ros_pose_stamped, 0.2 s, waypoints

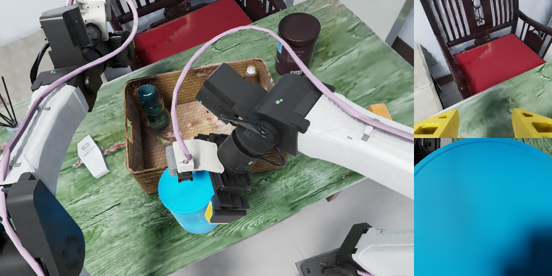R 184 7 206, -5 62 -78, 99 -4 -10, 92. L 559 101 254, 85 -28 -44, -32 -95 -1, 42. Camera -6 -1 710, 49 -4 -87, -28 -95 -11
right_pose: {position: {x: 0.1841, y: 0.0067, z: 0.2059}, orientation: {x: -0.692, y: -0.641, z: -0.203, w: 0.261}}
right_gripper: {position: 0.0915}
left_pose: {position: {x: 0.5591, y: 0.1008, z: 0.2537}, orientation: {x: 0.838, y: -0.137, z: 0.522, w: 0.082}}
left_gripper: {position: 0.0419}

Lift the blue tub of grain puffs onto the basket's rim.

right_pose: {position: {x: 0.1957, y: 0.0261, z: 0.1883}, orientation: {x: -0.690, y: -0.626, z: -0.271, w: 0.240}}
right_gripper: {position: 0.0722}
left_pose: {position: {x: 0.5592, y: 0.1008, z: 0.2535}, orientation: {x: 0.838, y: -0.137, z: 0.522, w: 0.082}}
left_gripper: {position: 0.0421}
